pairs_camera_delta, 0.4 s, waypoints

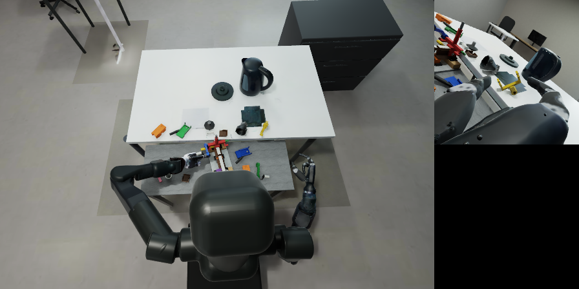R 391 75 982, -67 -66 33, 62 -75 -24, 45, tips -1 94 168, -4 160 182, -10 98 117, -31 99 119, -48 100 120. L -54 61 1114, 99 -4 10, -10 -19 98, 30, tips -7 110 158, -6 166 167, 8 110 110, 33 113 109, 41 114 111. Camera 1092, -2 -40 -92

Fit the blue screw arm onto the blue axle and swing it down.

R: position x=+0 y=-1 z=+0 rotation rx=+0.0 ry=-0.1 rz=+0.0 grip=+5 thumb thumb_x=+0 thumb_y=+0 thumb_z=+0 index index_x=+0 index_y=-2 index_z=+0 | L: position x=+8 y=-3 z=+0 rotation rx=+0.6 ry=+0.2 rz=+0.5 grip=-30 thumb thumb_x=+0 thumb_y=+0 thumb_z=+0 index index_x=+0 index_y=+0 index_z=+0
